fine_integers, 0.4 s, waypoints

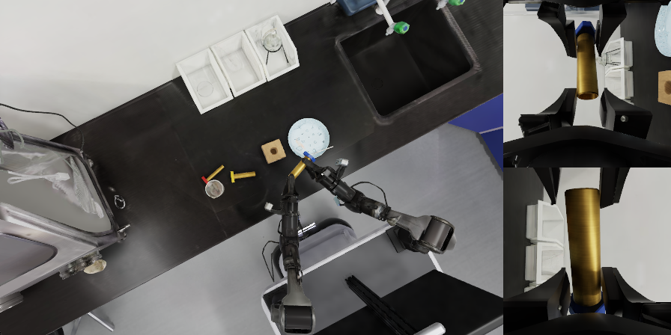R 471 -15 242, 92 40 0, 0 0 100, 27. L 442 58 239, 87 -49 1, 1 0 -100, 26. Camera 461 208 1237, 8 -4 -100, -45 -89 0
47104,-1503,24199,9877,15006,15087,2709,44187,5753,23904,-9192,15655,-15782,2584

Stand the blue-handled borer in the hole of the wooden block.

47254,-1399,24315,9966,14933,15120,0,44193,5760,23688,-9182,15712,-15713,0
